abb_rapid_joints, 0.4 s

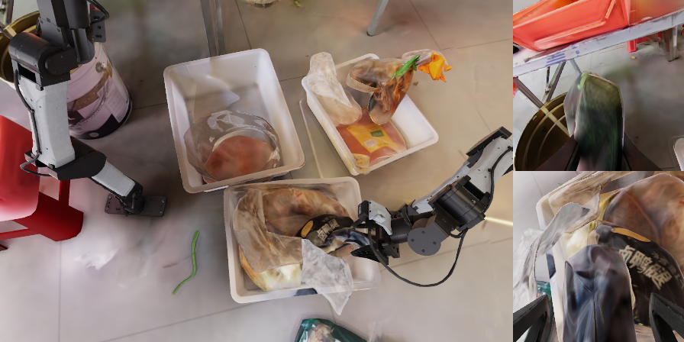R joints 134 55 63 -57 26 51, -119 -220 253, -9 72 -68, 94 -17 -30, 78. L joints -26 86 144 -81 -49 2, 285 455 540, 87 41 -27, 32 -89 -33, 22. Camera -282 28 1020, 39 2 -92, 6 -100 1
T_ROB_R: MoveAbsJ [133.7,54.7,62.8,-57.4,25.9,51.2], vmax, fine, tool0;
T_ROB_R: g_MoveTo 77.9;
T_ROB_L: MoveAbsJ [-25.6,86.3,143.7,-81.4,-48.6,1.6], vmax, fine, tool0;
T_ROB_L: g_MoveTo 21.8;

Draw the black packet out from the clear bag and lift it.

T_ROB_R: g_MoveTo 78.2;
T_ROB_L: MoveAbsJ [-15.9,87.5,140.5,-80.4,-48.3,-2.7], vmax, fine, tool0;
T_ROB_L: g_MoveTo 0.0;
